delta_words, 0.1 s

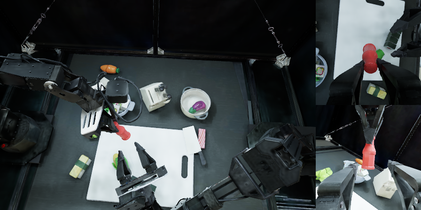R -70 597 150, -44 -21 87, 84 -45 31, 49. L -110 568 211, 48 86 -17, 6 -23 -97, 19. Camera 787, 2 90 44, 100 -2 0

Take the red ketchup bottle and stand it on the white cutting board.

R right 13 up 8 near 24 tipaway 0 open 1 L left 2 down 29 away 7 tipaway 3 cw 1 tipleft 7 close 19
